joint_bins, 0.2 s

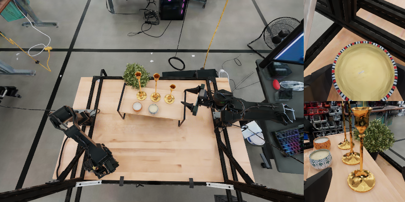R joints -10 39 26 0 11 4, 88 -174 252, 37 90 -23, 92 -38 -1, 79. L joints -48 108 53 -41 43 98, -284 367 32, -39 56 -73, 81 58 1, 62. Camera -252 7 928, 42 1 -91, 2 -100 0

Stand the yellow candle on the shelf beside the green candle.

128 128 128 128 128 128 254 128 124 130 121 128 128 66
